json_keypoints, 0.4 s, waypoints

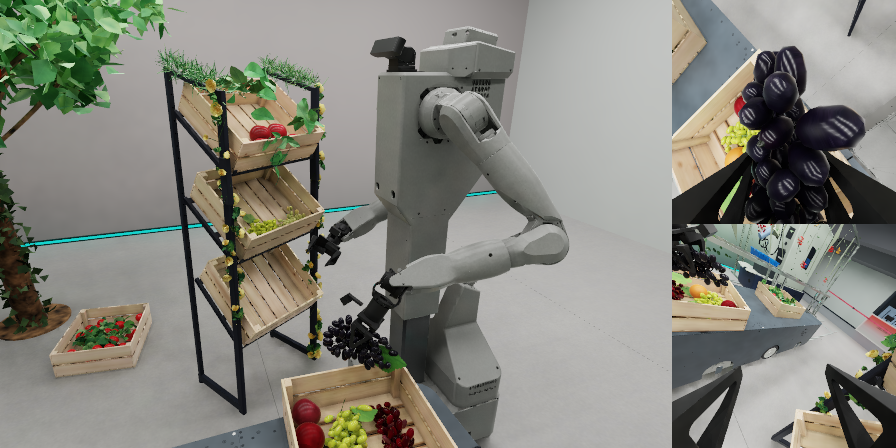R 345 -152 796, 70 70 -15, 67 -58 46, 89. L 368 319 735, 51 -9 -86, -61 -74 -29, 57. Camera 750 1244 1466, -31 -89 -34, -95 33 0
{"right": {"points": [260.4, -235.8, 813.5, 308.3, -120.6, 771.4, 381.2, -183.9, 820.7]}, "left": {"points": [307.2, 329.6, 837.7, 344.8, 290.3, 724.0, 392.1, 347.3, 746.2]}}

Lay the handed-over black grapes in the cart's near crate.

{"right": {"points": [295.2, -233.2, 878.9, 358.8, -145.0, 804.1, 422.7, -199.4, 874.8]}, "left": {"points": [283.3, 367.9, 797.5, 324.3, 357.4, 681.0, 363.3, 398.3, 707.8]}}
